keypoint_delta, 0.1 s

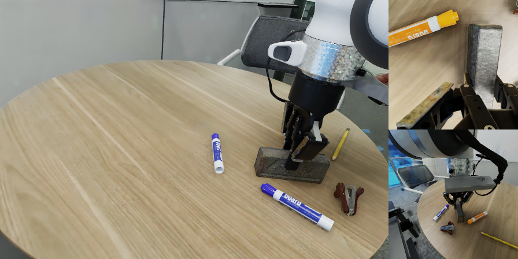R 209 284 394, 0 100 0, -4 0 -100, 29. Camera 323, 6 52 85, 99 -11 0

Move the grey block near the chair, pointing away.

R501501500500500469502500528
